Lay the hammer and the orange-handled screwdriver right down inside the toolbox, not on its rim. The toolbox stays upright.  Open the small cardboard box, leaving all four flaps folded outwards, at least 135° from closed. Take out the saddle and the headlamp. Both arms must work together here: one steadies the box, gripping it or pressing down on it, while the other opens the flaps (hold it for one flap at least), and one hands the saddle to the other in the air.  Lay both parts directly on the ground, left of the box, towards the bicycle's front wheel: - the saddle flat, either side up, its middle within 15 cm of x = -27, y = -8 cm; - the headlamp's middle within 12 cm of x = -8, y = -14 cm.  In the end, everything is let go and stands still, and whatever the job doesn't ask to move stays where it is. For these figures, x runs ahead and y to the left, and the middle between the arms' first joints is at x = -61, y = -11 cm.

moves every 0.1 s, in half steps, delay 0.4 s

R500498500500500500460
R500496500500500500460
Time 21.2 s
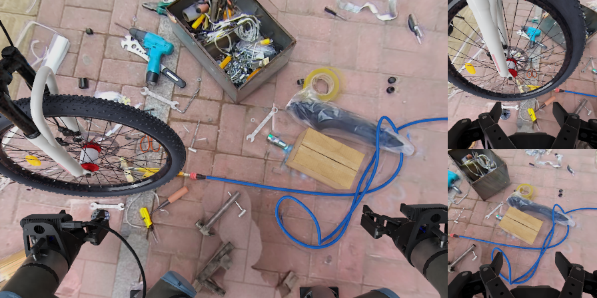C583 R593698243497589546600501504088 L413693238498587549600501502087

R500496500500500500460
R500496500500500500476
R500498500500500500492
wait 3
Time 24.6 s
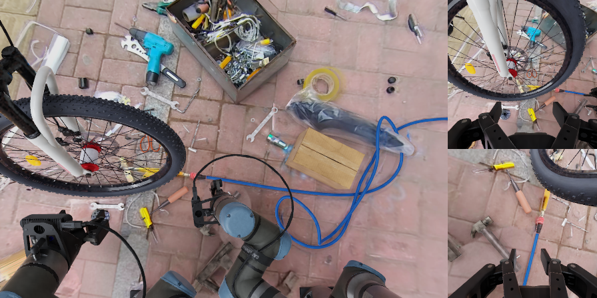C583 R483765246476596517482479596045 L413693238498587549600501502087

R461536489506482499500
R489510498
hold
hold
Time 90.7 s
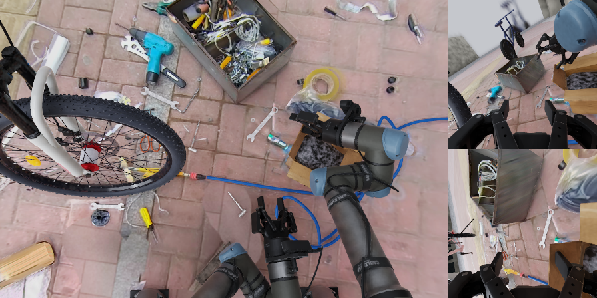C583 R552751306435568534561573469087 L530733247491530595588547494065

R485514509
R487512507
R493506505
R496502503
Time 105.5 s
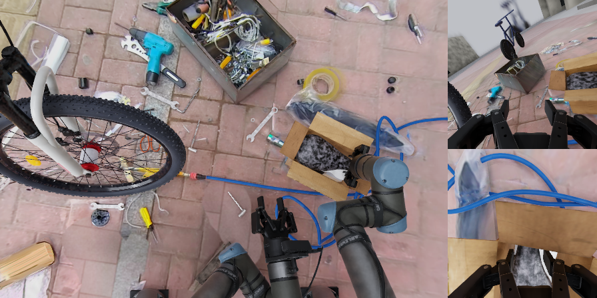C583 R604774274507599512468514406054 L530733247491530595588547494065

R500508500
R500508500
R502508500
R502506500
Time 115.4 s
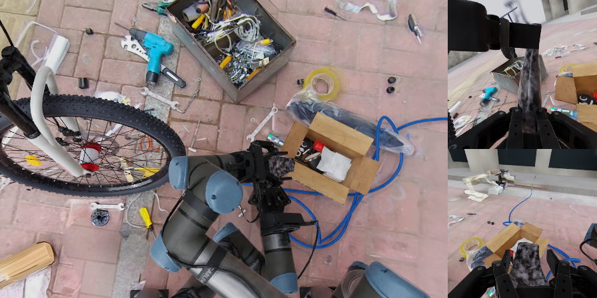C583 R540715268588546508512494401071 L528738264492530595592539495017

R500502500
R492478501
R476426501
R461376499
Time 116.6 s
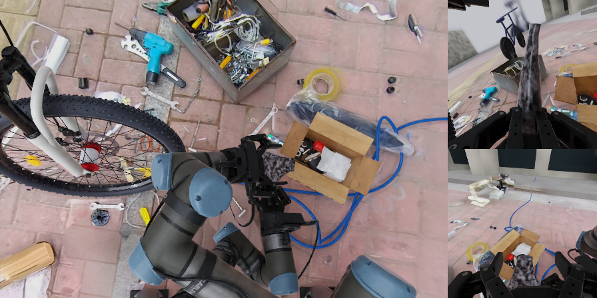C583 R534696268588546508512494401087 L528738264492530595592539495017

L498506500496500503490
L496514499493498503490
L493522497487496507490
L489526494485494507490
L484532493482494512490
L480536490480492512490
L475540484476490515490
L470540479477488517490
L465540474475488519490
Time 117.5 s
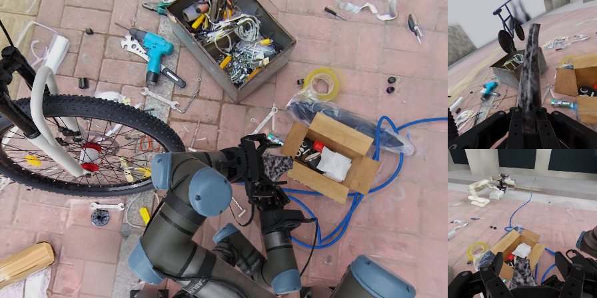C583 R534696268588546508512494401087 L527743263488538592590543494017

L460540469475486519490
L455538464473486519490
L450536461475486521490
L447528457476486523490
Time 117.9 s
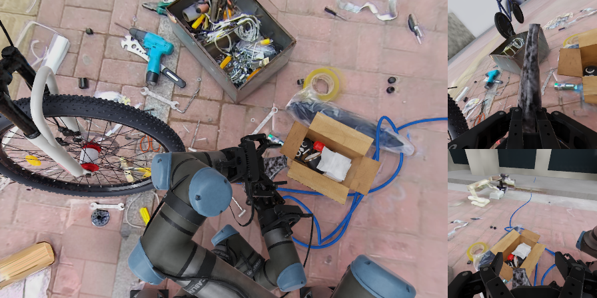C583 R534696268588546508512494401087 L522750260479549585586550493017

L443524456478486523490
L442518454478486523490
L442514454482488522490
L442510454482488522490
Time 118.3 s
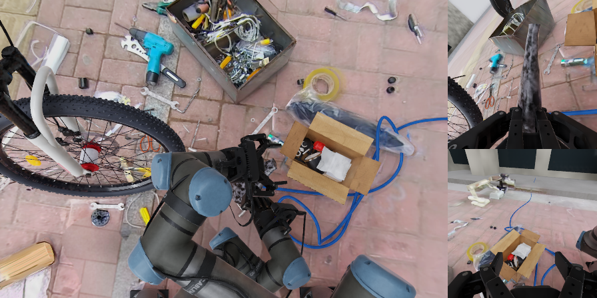C583 R534696268588546508512494401087 L513757253463558572579561491017

L447504457485488519490
L452502460487490517490
L457498465491492516490
L464496472490494514490
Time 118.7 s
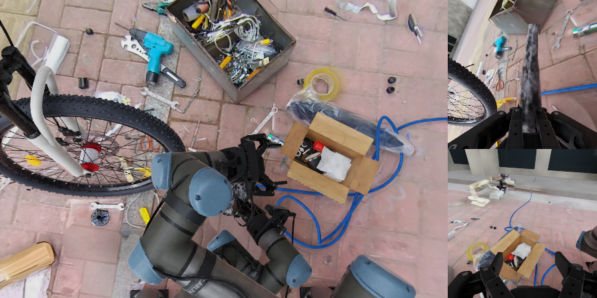C583 R534696268588546508512494401087 L503761245449561561570570488017

L473496477494494509490
L485496486495496505490
L493498493
hold
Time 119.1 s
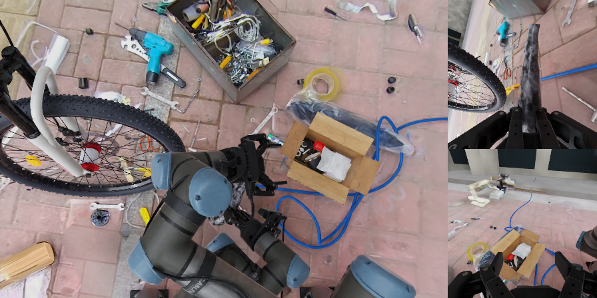C583 R534696268588546508512494401087 L495761238440559554563576486017

hold
hold
hold
L491512496496498503490
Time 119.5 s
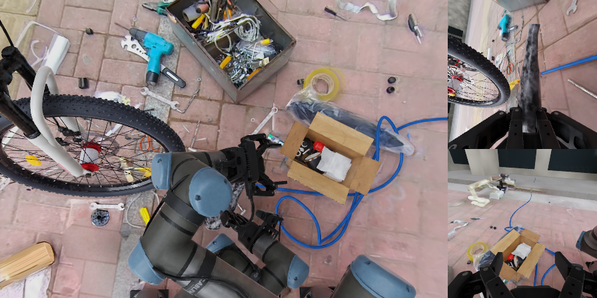C583 R534696268588546508512494401087 L494761236438559551562577486017

L474542482488494514490
L449578465475488527490
L429596446465482539490
L421590440463480542490
L430570442469482538490
L452544460479488526490
L476520480490494514490
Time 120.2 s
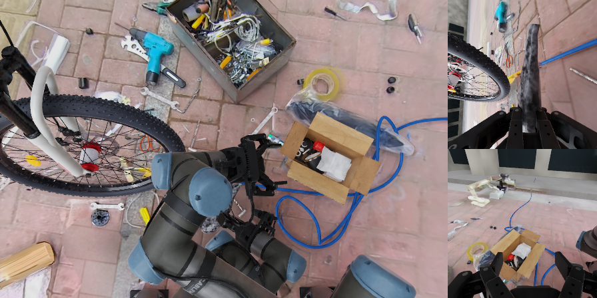C583 R534696268588546508512494401087 L486771231427556540552583479017

L495506495
hold
hold
hold
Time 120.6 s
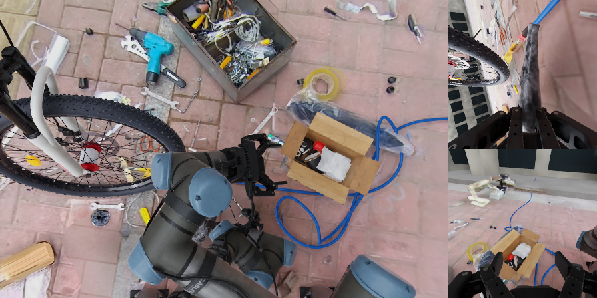C583 R534696268588546508512494401087 L477780223415546526539587470017

L500516500
L500544500
L500556500
L498540500
L500514500
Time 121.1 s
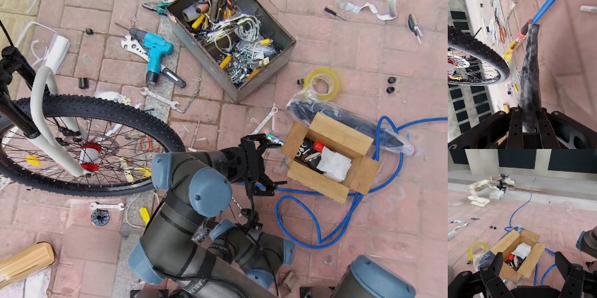C583 R534696268588546508512494401087 L476781223414545525538588470017

L498502500
L498500498
hold
L500498500498500500535
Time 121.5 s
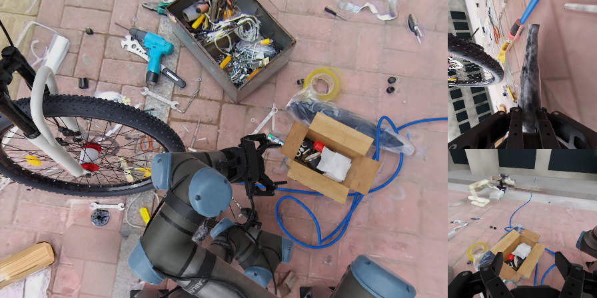C583 R534696268588546508512494401087 L477788223415545525538588470017

L500496500500500500535
L500496500500500498535
L500498500500500498526
L500500500500500500513
hold
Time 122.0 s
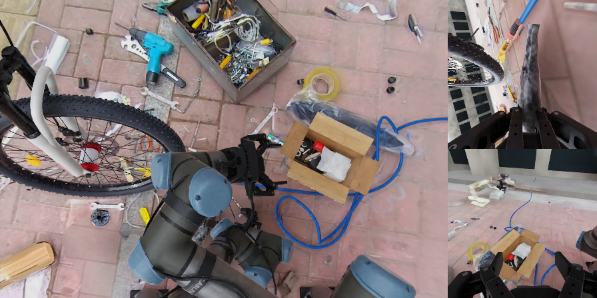C583 R534696268588546508512494401087 L476788223414545525537588470026

hold
L522498496
L566494483
L606488470
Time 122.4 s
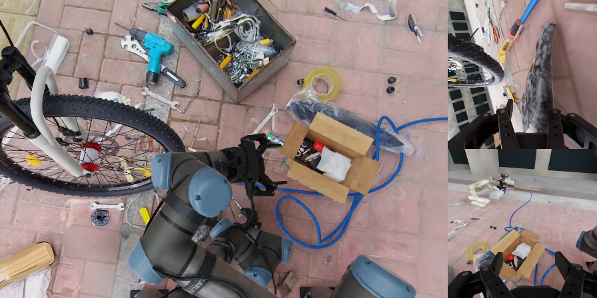C583 R534696268588546508512494401087 L476788223415546525538587470052

L602488467
L555492479
L515498493
hold
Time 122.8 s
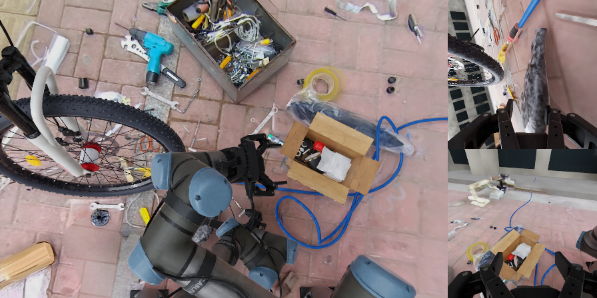C583 R534696268588546508512494401087 L483787222415545525538588470052

hold
hold
R504504499
R510518500503508504500
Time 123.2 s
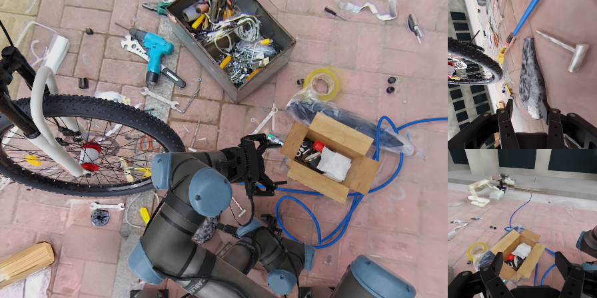C583 R534696268588546508512494401087 L493786218415546525538588470052

R521538502506518511500
R533558504512530518500
R542576506514538522500
R550590507517544525500
R552602508520552529500
R557612510522556530500
R557618512522562532500
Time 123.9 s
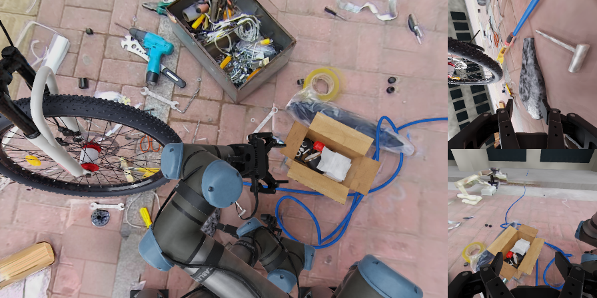C583 R538704268585552499500499400087 L493786218415545525538588470052

R559620513523564534500
R558618516525568536500
R558614518525568536500
R558608518525566534500
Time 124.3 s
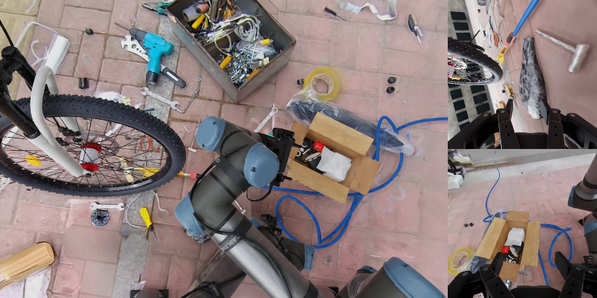C583 R547723270571568481467508406087 L493786218415545525538588470052

R556598518524564532500
R554588516524562530500
R552576517522558530500
R551564513520552529500
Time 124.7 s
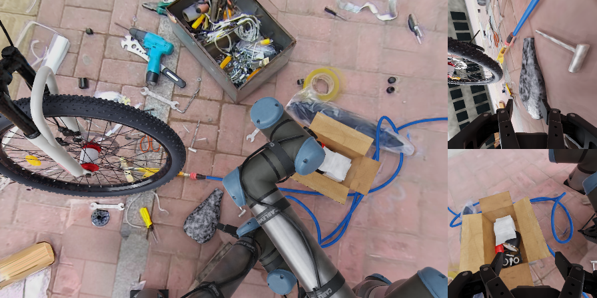C583 R558744274543584469430509429087 L493786218415545525538588470052

R547550512517546525500
R540540509516540521500
R534530508514532518500
R525520503510524512500
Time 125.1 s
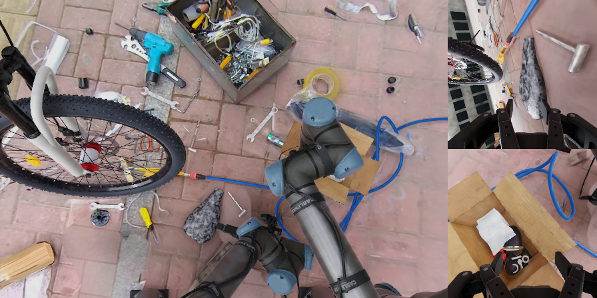C583 R568760277514595471408501461087 L493786218415545525538588470052

R516510501506514509500
R506504501503506504500
hold
hold
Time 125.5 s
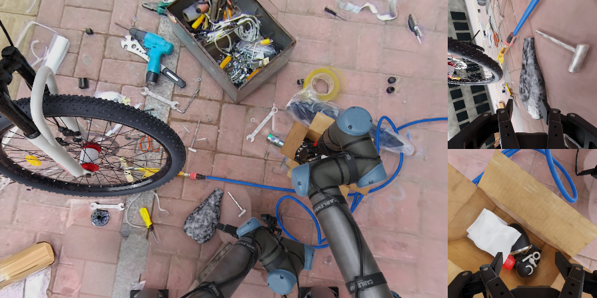C583 R575768278495598479402492483087 L493786218415545525538588470052

hold
hold
R504510497498504500500
R513532493496512501500
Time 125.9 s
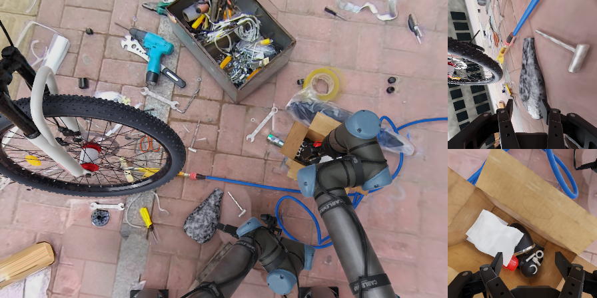C583 R576769279492598481401489488087 L493786218415545525538588470052

R519542490496514503500
R513530492498510500500
R506510497
hold
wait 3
